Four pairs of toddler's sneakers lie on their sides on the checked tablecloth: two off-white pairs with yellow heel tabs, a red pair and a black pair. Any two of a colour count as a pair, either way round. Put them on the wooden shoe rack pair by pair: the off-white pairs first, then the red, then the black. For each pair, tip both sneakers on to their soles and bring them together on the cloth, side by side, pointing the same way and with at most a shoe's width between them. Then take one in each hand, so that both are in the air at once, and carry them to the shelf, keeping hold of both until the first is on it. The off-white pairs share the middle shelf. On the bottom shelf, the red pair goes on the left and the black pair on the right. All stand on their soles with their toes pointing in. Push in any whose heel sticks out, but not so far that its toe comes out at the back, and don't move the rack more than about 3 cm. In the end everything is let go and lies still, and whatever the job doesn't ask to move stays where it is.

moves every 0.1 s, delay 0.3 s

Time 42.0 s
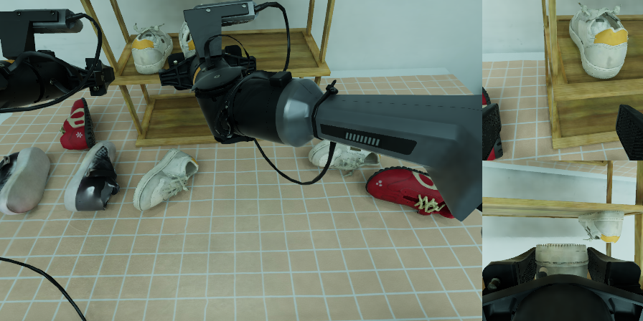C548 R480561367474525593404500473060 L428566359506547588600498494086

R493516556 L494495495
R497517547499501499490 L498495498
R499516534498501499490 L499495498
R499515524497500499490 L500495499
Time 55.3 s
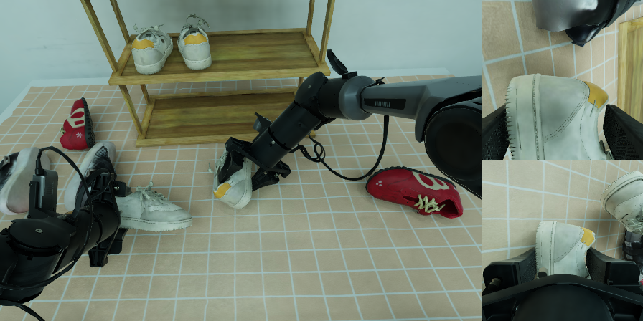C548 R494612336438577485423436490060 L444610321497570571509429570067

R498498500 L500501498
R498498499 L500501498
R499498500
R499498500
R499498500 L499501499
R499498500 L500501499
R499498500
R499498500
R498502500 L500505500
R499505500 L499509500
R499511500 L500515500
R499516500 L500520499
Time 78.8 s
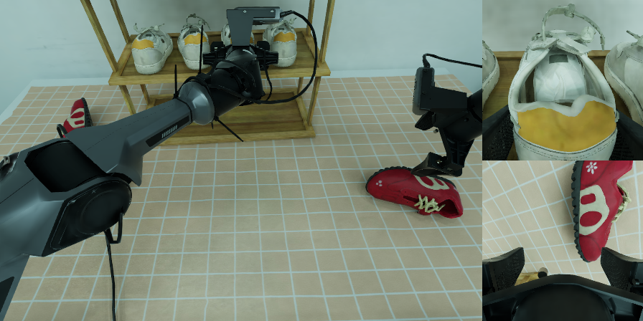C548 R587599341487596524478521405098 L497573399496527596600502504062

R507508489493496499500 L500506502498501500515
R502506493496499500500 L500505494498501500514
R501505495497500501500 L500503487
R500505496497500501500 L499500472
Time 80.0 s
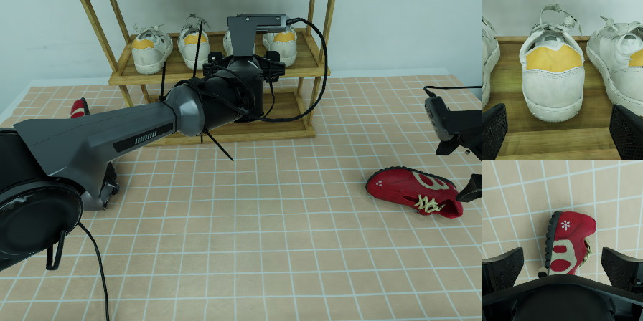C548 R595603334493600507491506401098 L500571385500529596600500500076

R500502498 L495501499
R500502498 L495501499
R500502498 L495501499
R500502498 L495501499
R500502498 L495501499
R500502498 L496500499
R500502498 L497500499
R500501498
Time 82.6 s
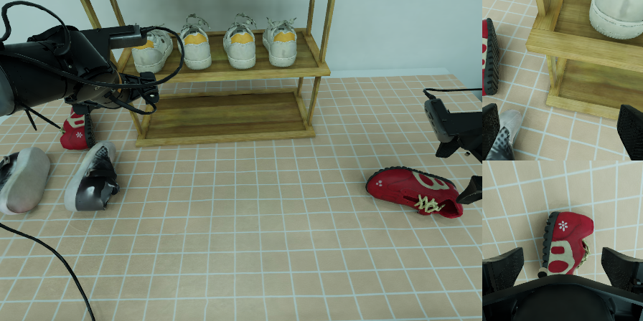C548 R595604334493600505491505400098 L434582363477571566595502531090

L433538527488494495500
L443537540491496494505
L450536546493498493500
L465529541495500493500
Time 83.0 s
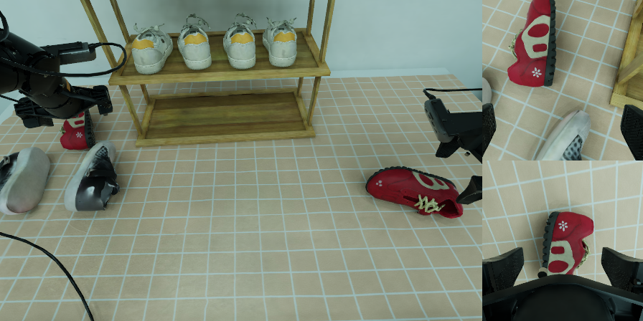C548 R595604334493600505491505400098 L409592365472581552591505541095

L478523533497501494500
L491513520499501496500
L498506512
L500503507
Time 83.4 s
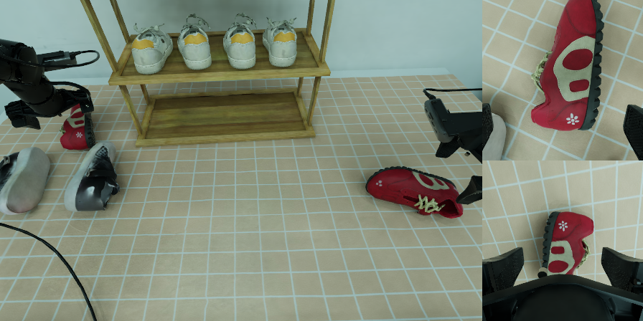C548 R595604334493600505491505400098 L394603376476586544590503543098

L500502506
L501502505
L501502505
L501502505
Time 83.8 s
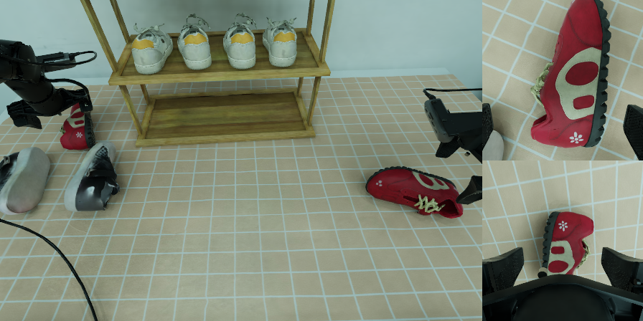C548 R595604334493600505491505400098 L393604378477587544591502542098

L501502505
L501503505
L501503505
L501502504
L500501504
L500501504
L501501504
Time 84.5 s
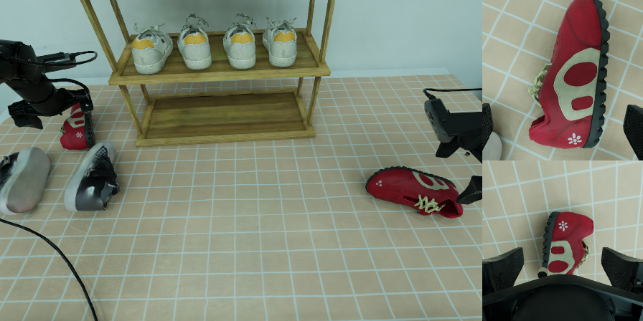C548 R595604334493600505491505400098 L394604378478587544591502542098

L501501504
L500501504
L500501504
L500501504
L501501504
L500501504
L500501503
L500500503
L500500503
L500500502
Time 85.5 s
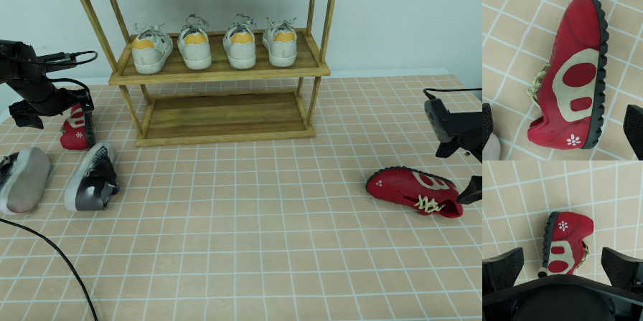C548 R595604333493600505491504400098 L394604379478587544591502542098

L500500502
L500501502
L500501502
L500500502
L500500502
L500500502
R500507501 L500506504
R500513501499500500500 L500511506
R500526502498500501500 L499523510
R499536503497500501500 L499532513
R500537504 L498533513
R499533504499499500500 L497531511
R499522505500499500491 L498522507
R499514505501499500491 L497514504
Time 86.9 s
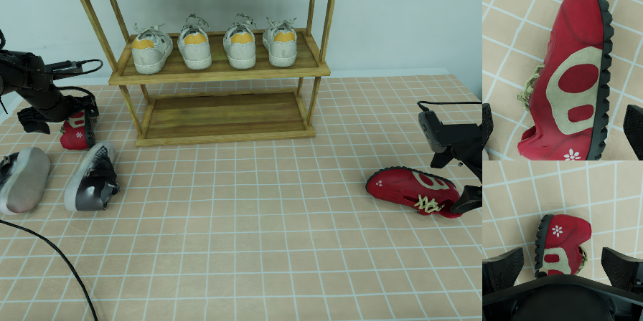C548 R595613332491600500491499400098 L394613381479587544591501542098

R499508505501499500460 L497507502501500500460
R498505505501499500460 L497503502501500501460
R498503505501499500460 L498502501501500501460
R498502505501499500460 L498502501501500500460
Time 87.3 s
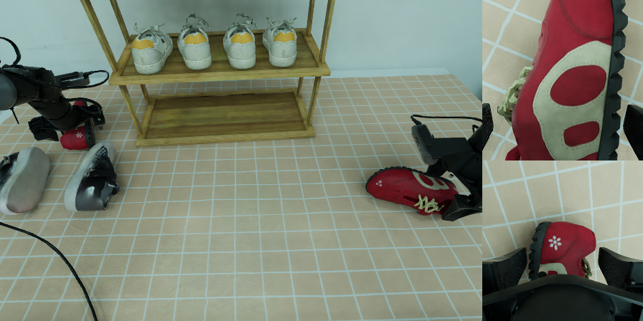C548 R595618332491600499490498400077 L394618383479587544591500542085

R498497505501499500460 L498495501501500500460
R499493505501499500460 L498488501501500501460
R498484506 L500472497501500500460
R497476506 L502456494502499500490
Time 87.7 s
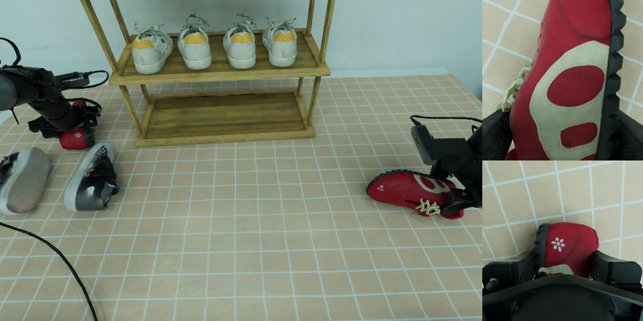C548 R595618332491600499490499400063 L394618383479587544591501542064

R489475506502502501490 L512443480504497498490
R482476505502505502490 L521437469507495497490
R469483505501509505490 L532444452506495498490
R460489506501513507490 L539455441505496499490
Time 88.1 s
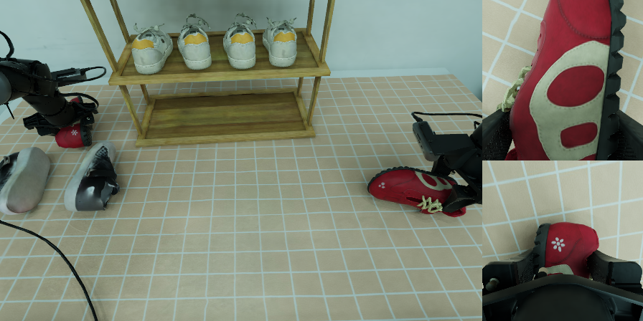C548 R595614332491600499490498400063 L394610380479588543590501543064

R453492507500515509490 L545468435502500503490
R450495505499516510490 L547475435501503506490
R450495505498516510490 L553487440499507509490
R449495504498517510490 L557496444498511510490
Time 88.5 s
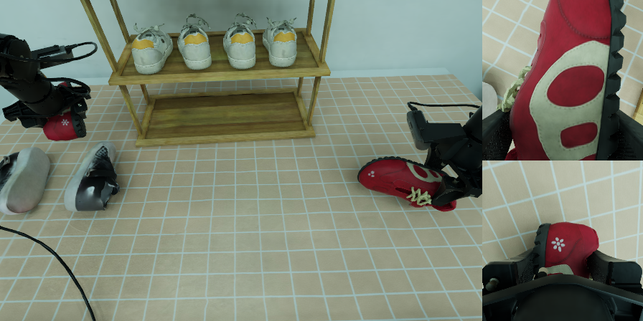C548 R585611333486599499479496402063 L407594363478586546588497547064

R450494504498517510490 L563509454496514512490
R449494504498517510490 L565517462495516514490
R450494506497517510490 L568526474495516515490
R450494508497517511490 L568532482495515516490
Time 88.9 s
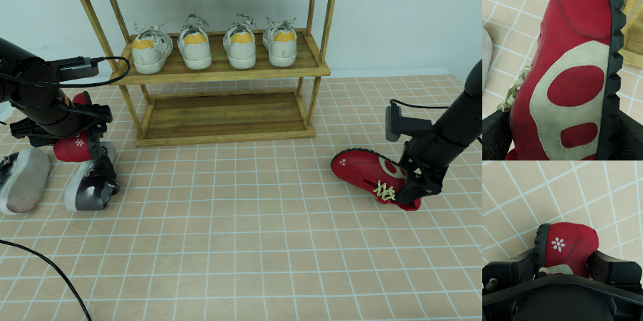C548 R570611332477597498463489408062 L427592344475585546593508535064

R452494508497517510490 L564538490496512516490
R454496508497517510490 L561538496497510515490
R463497507498514508490 L544527500500506510490
R471498507499511506490 L530519502501504507490
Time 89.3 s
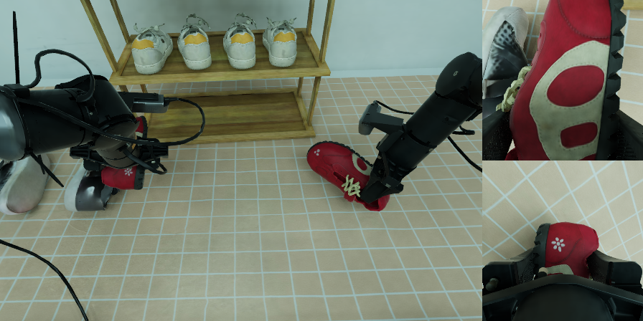C548 R555609332467594496448479417062 L451602337471585545596525516064

R482498507500507504490 L513508503502501504490
R490499507501504503490 L504501504502500503490
R494499506502502502490 L500497503
R495499506 L499496502
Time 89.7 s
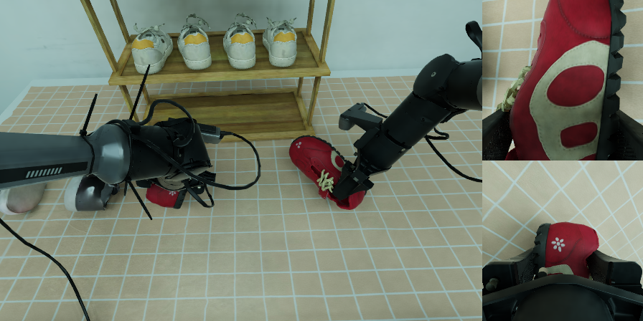C548 R546609332461592496440472425062 L464611337467583545594533509064

R495500506 L499497502
R495500506 L499497502
R495500506 L499497502
R495500506 L499497502
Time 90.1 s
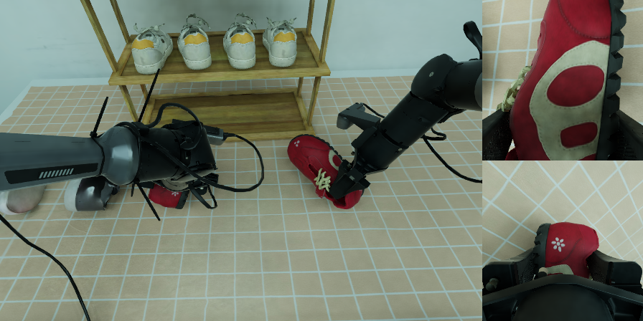C548 R545609332461592497440472425062 L464611337466582545594534509064

R495499506 L499497502
R496500505 L500498502
R498500503
R498500502
R498500502
R498500502
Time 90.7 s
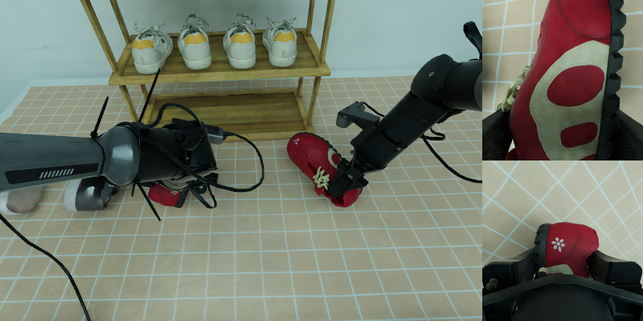C548 R545609333460592498439472426062 L464611338465582546593535509064

R498500502
R499500502
R499500502
R499500502
R499500502
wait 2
R494499502499502501490 L500503500
R488499502499504502490 L500507500
R482498503497506504490 L500515500
R478498504497508505490 L500521500
R483498503497507504490 L501520499
R488497504499505502490 L502517498
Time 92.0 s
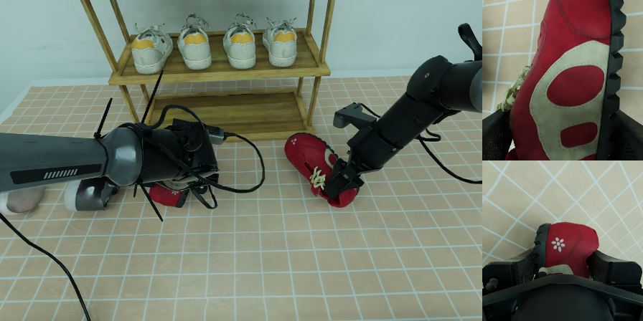C548 R542609333459591498437470428062 L463612338464581546593535510064

R495497503 L507510499500501499514
R498498504 L510505499500501499512
R499498504 L519502500500501499516
R499498503 L525499501499501499506
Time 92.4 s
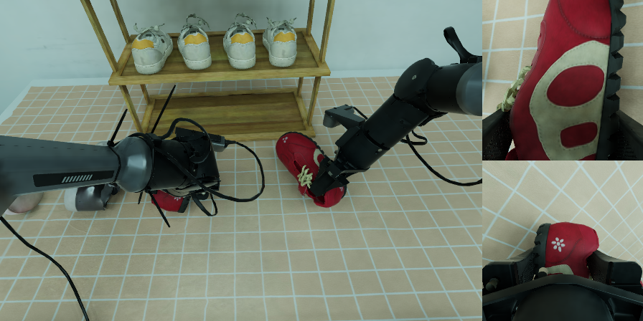C548 R537609333456590497434465433062 L464616338464581546593535511065

R500497503 L529500501499500499509
R500497503 L531501499498500499506
R500497503 L529501498498500499508
R500497503 L529500497497501499506
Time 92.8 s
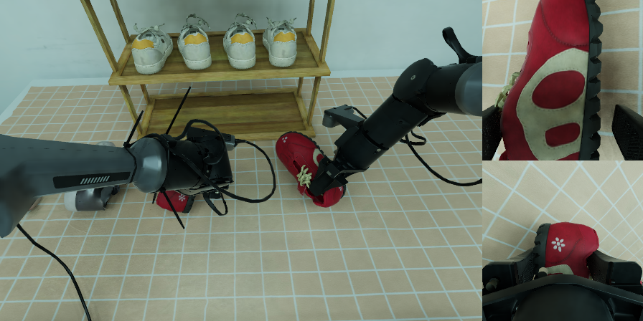C548 R537609333456590497434465433062 L471615340464580548593535511083

R500497503 L524491495497501499500
R499498503 L517481494
R499498502 L510478493498501499505
L505480493498501499505
